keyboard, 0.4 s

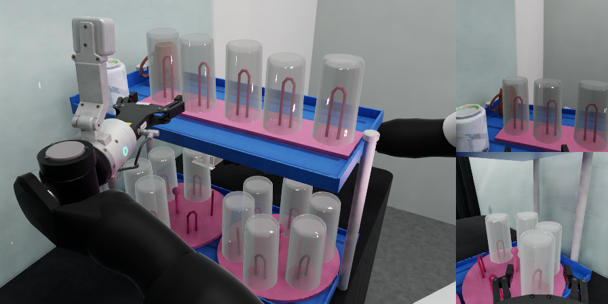R -17 493 875, -94 -1 -33, -33 0 94, 70. L -119 251 627, 22 0 98, 98 1 -22, 71. Camera 631, 0 49 87, 100 0 0

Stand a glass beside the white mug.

L> a24 f42 s26 q3
